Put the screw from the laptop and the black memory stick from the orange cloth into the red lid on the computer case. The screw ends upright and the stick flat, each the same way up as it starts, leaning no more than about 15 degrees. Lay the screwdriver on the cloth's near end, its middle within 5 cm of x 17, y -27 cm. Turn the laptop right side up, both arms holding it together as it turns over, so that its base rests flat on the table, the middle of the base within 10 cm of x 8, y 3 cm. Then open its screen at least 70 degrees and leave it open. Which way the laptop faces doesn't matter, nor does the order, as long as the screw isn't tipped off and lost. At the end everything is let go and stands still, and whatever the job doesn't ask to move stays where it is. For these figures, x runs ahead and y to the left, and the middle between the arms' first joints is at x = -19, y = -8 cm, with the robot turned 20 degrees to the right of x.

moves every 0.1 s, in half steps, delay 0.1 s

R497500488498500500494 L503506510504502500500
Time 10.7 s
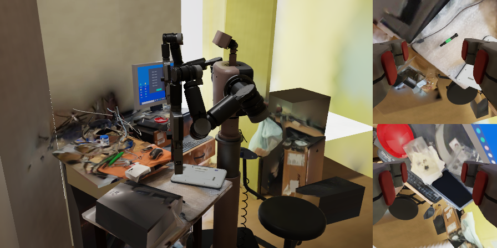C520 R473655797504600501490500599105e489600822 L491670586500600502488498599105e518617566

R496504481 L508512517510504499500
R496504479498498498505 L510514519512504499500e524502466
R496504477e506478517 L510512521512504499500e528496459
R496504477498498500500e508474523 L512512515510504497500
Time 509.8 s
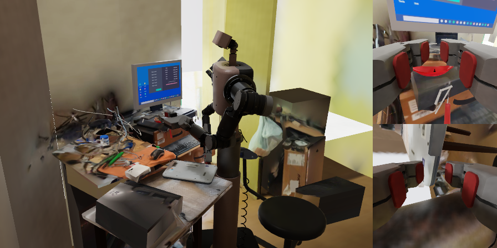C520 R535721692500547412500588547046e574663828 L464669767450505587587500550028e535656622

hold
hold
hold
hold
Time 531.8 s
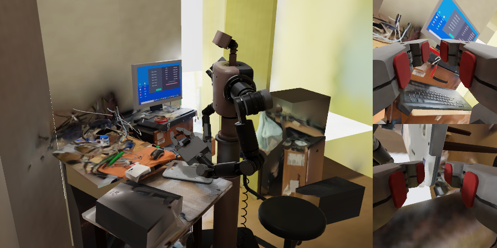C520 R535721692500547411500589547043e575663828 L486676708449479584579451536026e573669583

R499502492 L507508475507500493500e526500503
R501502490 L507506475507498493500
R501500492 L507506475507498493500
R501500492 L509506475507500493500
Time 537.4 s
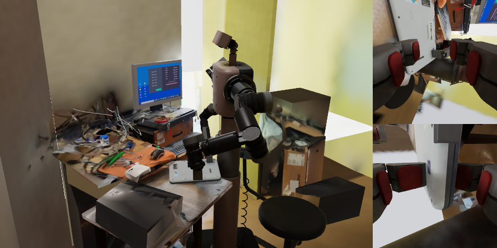C520 R536718674505541409506591542000e575669809 L516687632502542591500409542063e564616535

R497486494495502491500 L509522491499500486500
R494486495495502491500 L509522491497502486500
R495486493495502491500 L507520493497502488500
R494490495497502492500 L502520500499500492524
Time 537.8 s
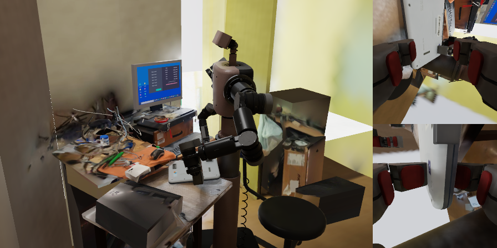C520 R535714673507537407512592537000e572669810 L518693629509542590489411543076e561621537

R496490498497502492500 L504524504501498490523
R496490496497502494500 L503526506501496490506
R496490496497502494500 L503526506501496492500
R496490496497502494500 L505524507501498492500
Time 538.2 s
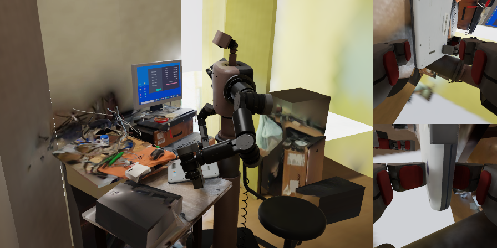C520 R534712672507534406516592535000e571669810 L519698630510542590482411543098e559625539

R496490496497502492500 L505526507501498490500
R496490496497502492500 L503526506501496490500
R496494498497502494500 L501520506501496494500
R496492498497502492500 L503512514
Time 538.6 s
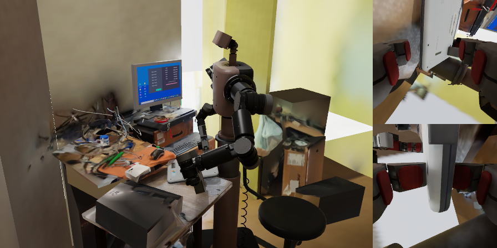C520 R533709671508531405519593532000e569670810 L520703631511540591475413542098e558629540

R494486495497502492500 L502510522
R493484493495502489500 L501508526
R493486493495502489500 L501508526
R492490495497504492500 L502508518
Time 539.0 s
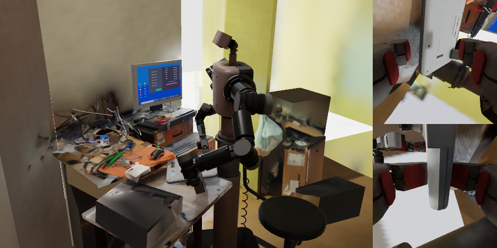C520 R532707670509528404523593529000e567670810 L519706635510541591474413542098e558631541

R498494498 L502506518
L502504520
Re494500503 L502504520
Re493500505 L502504518
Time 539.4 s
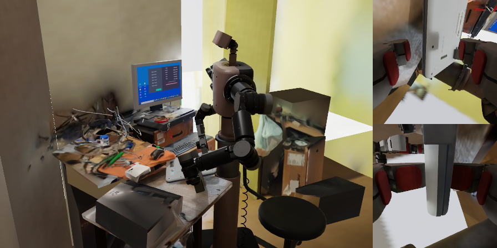C520 R531706670508527404525593528000e567670810 L520707640510540591474413542098e558632542

L500502516
L501502514
L501504512
L501502508
